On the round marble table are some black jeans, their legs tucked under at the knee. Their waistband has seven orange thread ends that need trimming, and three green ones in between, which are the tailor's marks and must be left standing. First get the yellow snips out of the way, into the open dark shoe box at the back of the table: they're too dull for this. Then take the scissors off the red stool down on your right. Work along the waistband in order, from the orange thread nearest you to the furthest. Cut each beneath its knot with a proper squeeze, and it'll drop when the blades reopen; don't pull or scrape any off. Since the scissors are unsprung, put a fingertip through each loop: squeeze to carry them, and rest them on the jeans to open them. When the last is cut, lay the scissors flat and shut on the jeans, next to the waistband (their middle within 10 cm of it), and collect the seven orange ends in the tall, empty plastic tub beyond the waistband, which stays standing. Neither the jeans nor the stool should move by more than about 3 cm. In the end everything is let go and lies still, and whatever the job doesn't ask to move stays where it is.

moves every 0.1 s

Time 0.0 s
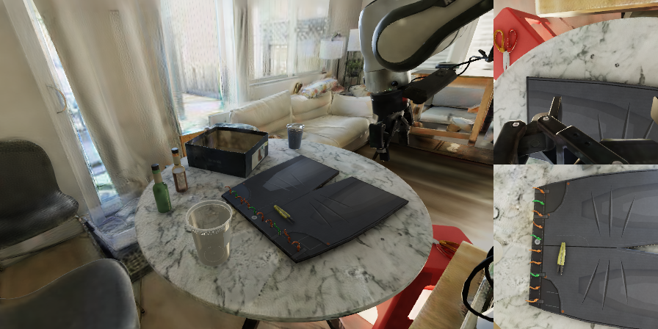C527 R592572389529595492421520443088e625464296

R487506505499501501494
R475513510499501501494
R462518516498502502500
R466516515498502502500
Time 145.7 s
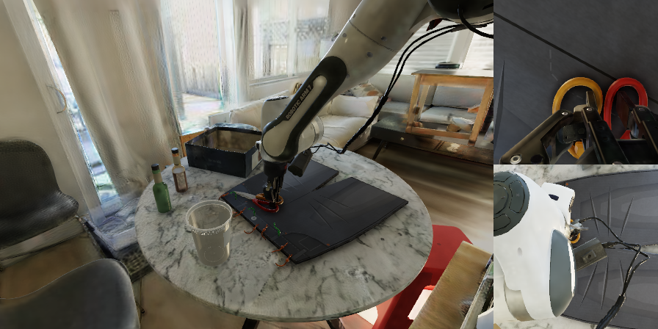C527 R518627416500600500457500410027e581487351

R501502500500500500513
R501502500500500500513
R499500502500500501506
R497496504
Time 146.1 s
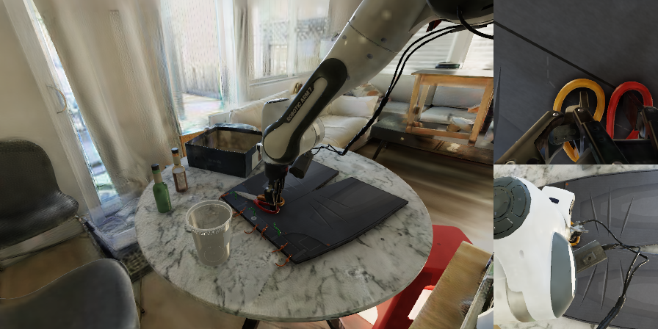C527 R519628415501600499457500410040e581487351

R497496504
R497496504
R497497504
R498497503
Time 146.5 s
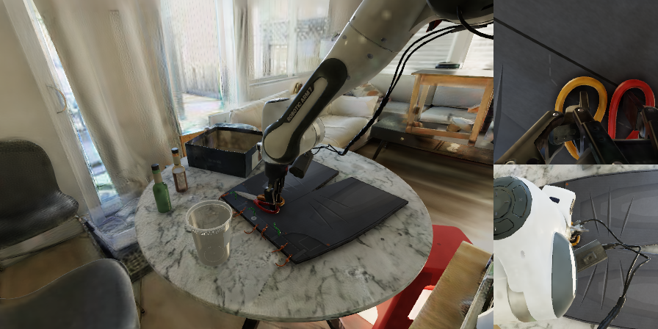C527 R519628416501600500457500410040e581487351

R498497502
R498498501
R498476500
R499454499
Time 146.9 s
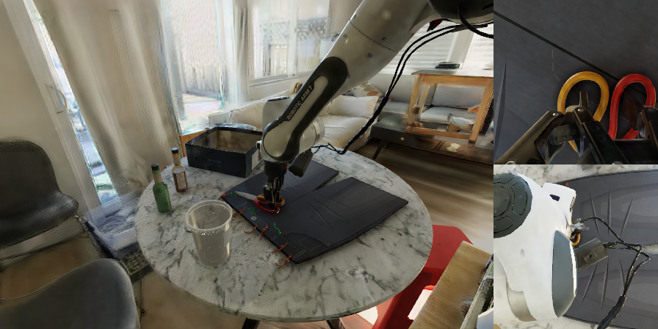C527 R518626417500600501457500410040e582486351

R496442491499492499500
R495438482498486499500
R493452474498479499500
R493468469498476498500
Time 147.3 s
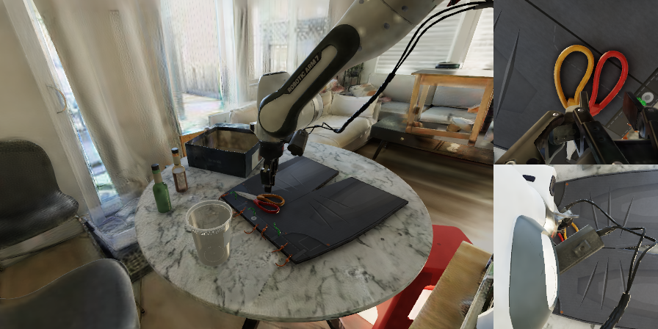C527 R513609415499600501469501405040e586480345

R494484467498474498500
R495493468498474498500
R496496469499473498495
R496496471499473497495
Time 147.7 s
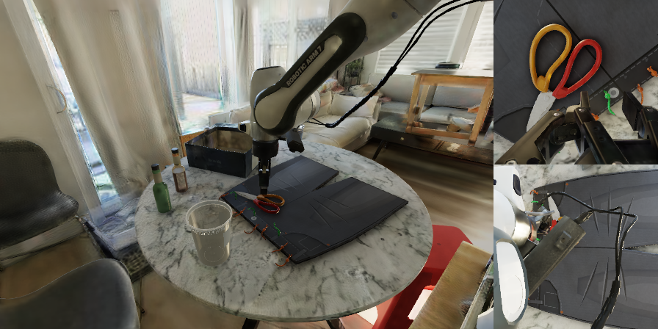C527 R508607406498600500495500400037e586478342

R496494472500473497495
R496493472500473497500
R497492472500473497500
R497492473500472497500
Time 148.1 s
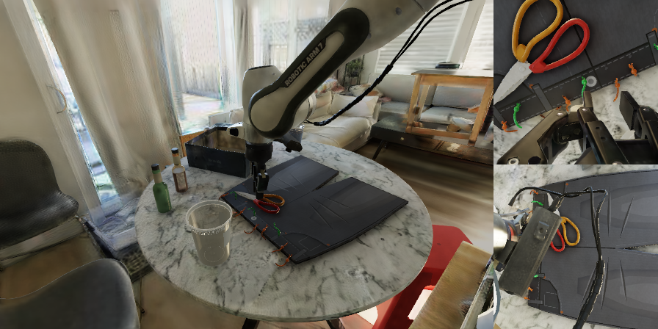C527 R503605399498600500521500402034e586477340

R498493474500474497500
R499494477500477497500
R501495481500480497500
R505496487500486498500
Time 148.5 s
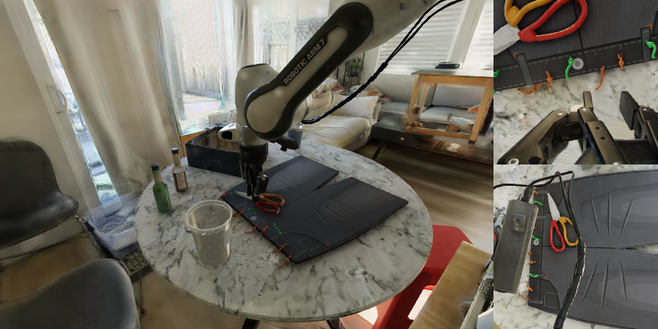C527 R500604393498600499540500408034e586476339

R506496489501488498500
R507496490501489497500
R505496489501489497500
R505496489500490498500
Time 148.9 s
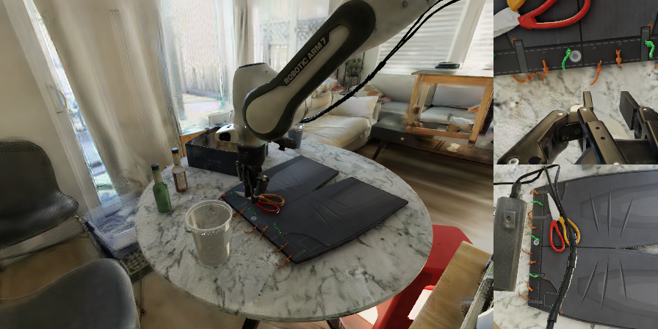C527 R498603390498600500550501414034e586476338

R505496489500490498500
R506497489500490497500
R507497492500493497500
R508498494500495497500
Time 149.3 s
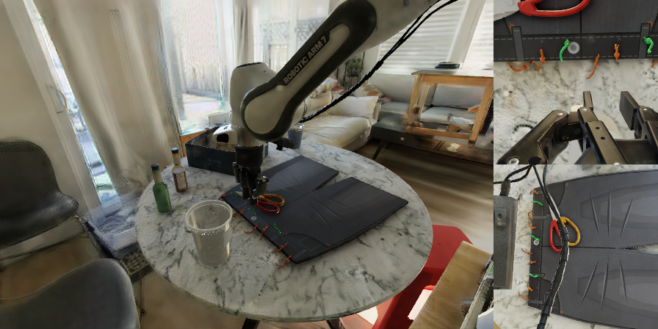C527 R497603388498600499556501417034e586476337

R509498496500497497500
R509498497500497497500
R509498497501498498500
R509498497501498498500
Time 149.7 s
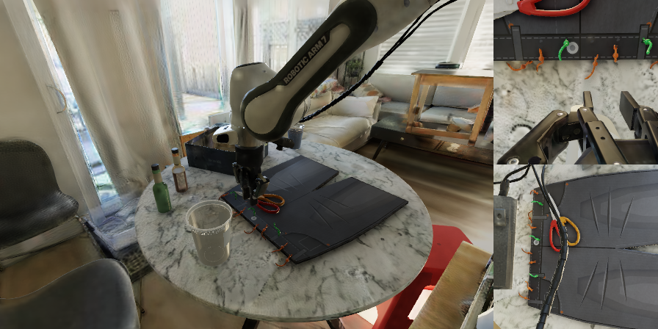C527 R498603388499600500557500418034e586475337

R508498497
R506498498
R504498499
hold
